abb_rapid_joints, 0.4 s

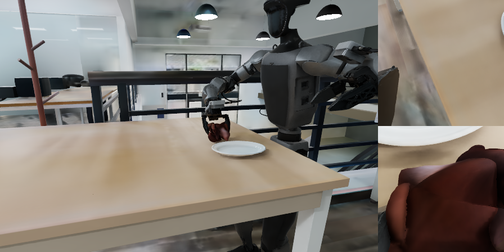R joints -51 -39 48 -8 24 46 46, 254 -5 37, 0 63 -78, 100 -7 -5, 71. L joints 41 52 78 -19 -38 44 -71, 157 344 189, 77 -32 -56, -38 -93 1, 80. Camera 537 703 252, -22 -94 -25, -97 23 0
T_ROB_R: MoveAbsJ [-50.5,-39.2,48.1,-8.4,24.4,46.0,45.5], vmax, fine, tool0;
T_ROB_R: g_MoveTo 70.8;
T_ROB_L: MoveAbsJ [40.6,52.2,77.9,-19.0,-38.1,44.2,-71.2], vmax, fine, tool0;
T_ROB_L: g_MoveTo 79.8;

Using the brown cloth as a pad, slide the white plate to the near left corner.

T_ROB_R: MoveAbsJ [-50.7,-39.2,47.8,-6.7,23.2,42.5,45.8], vmax, fine, tool0;
T_ROB_R: g_MoveTo 65.7;
